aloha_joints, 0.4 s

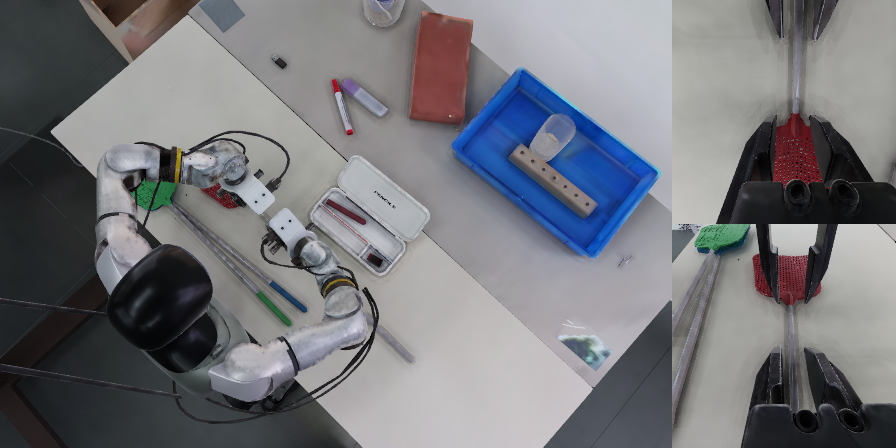R joints -77 -34 118 16 72 -24 16, 256 56 15, 5 83 -56, 100 -7 -1, 18. L joints -60 59 -68 -8 -13 38 -60, 261 128 20, -2 -23 -97, -100 6 1, 27. Camera 65 -269 1431, 19 16 -97, 65 -76 1
[-1.042, 1.037, -1.186, -0.132, -0.220, 0.669, -1.053, 0.33, -1.345, -0.585, 2.061, 0.276, 1.255, -0.414, 0.282, 0.22]

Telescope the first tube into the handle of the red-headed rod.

[-1.038, 1.043, -1.188, -0.135, -0.215, 0.671, -1.048, 0.34, -1.348, -0.588, 2.065, 0.273, 1.257, -0.407, 0.282, 0.24]
